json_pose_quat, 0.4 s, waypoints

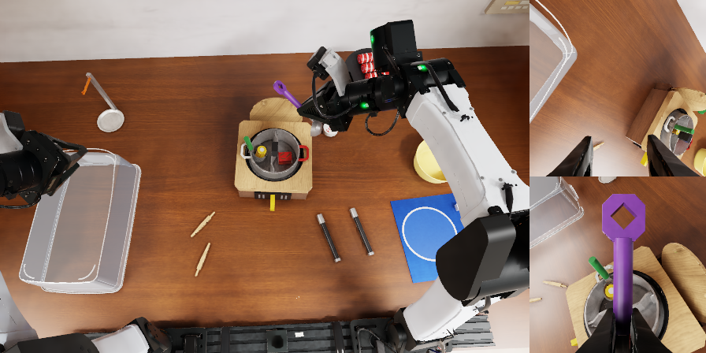R 421 -67 239, 21 78 -59, 84 -45 -30, 11. L 324 345 265, 55 -30 -78, 48 -65 59, 34. Camera 67 26 796, 36 -1 -93, -4 -100 0
{"right": {"position": [0.421, -0.067, 0.239], "rotation": [0.338, -0.797, -0.399, -0.302], "gripper": 0.011}, "left": {"position": [0.324, 0.345, 0.265], "rotation": [0.253, 0.881, 0.335, 0.217], "gripper": 0.034}}

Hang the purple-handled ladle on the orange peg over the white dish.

{"right": {"position": [0.411, -0.003, 0.301], "rotation": [0.431, -0.705, -0.443, -0.347], "gripper": 0.000}, "left": {"position": [0.336, 0.303, 0.291], "rotation": [0.318, 0.884, 0.213, 0.269], "gripper": 0.032}}
